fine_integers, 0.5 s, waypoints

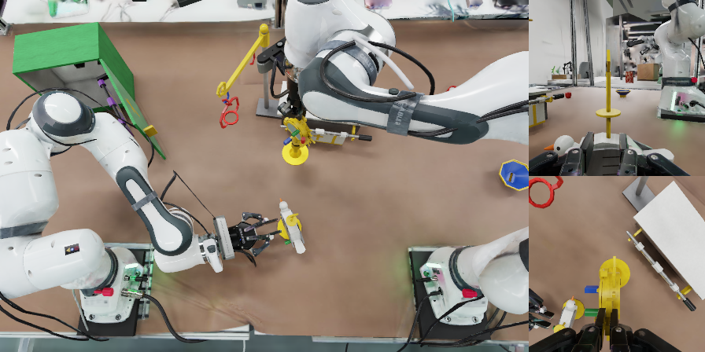R 357 -48 355, -2 -1 -100, 63 -78 0, 6. L 119 15 103, 28 -96 -2, -96 -28 0, 28. Camera -38 26 1051, 32 2 -95, 0 -100 -2
35749,-4779,35507,29567,10490,-308,643,11872,1516,10342,14317,-10697,14076,2813

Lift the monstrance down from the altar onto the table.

30656,-886,29843,30783,6051,-176,3,11877,1517,10341,14294,-10706,14100,2800
